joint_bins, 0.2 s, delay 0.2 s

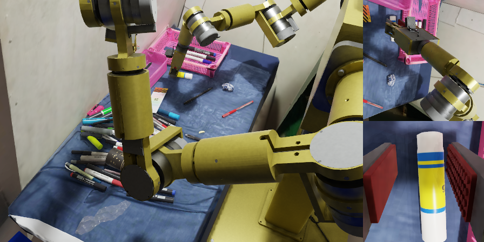R joints -47 110 -151 60 4 -102 -131, 578 -163 39, 32 -26 -91, 11 -94 31, 35. L joints -150 -83 113 -106 -64 99 -78, 530 135 409, 28 -74 -61, 11 -61 79, 82. Camera 119 747 865, 29 -61 -74, -91 -43 0

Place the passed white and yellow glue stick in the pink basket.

128 124 131 136 132 125 123 105 128 128 128 128 128 128 128 255
